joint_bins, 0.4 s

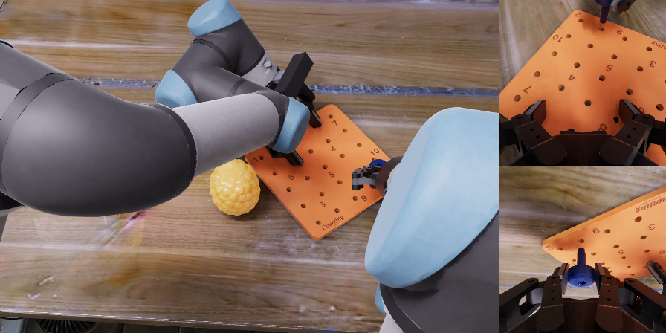R joints -198 -70 140 -197 -73 -200, 537 -207 70, 63 10 -77, -14 99 1, 32. L joints -208 -45 86 -135 -128 83, 625 -92 23, -23 -57 -79, -93 37 0, 85. Camera 6 -17 881, 55 2 -84, 4 -100 0

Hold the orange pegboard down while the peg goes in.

128 130 129 125 128 128 1 128 128 128 128 128 128 255
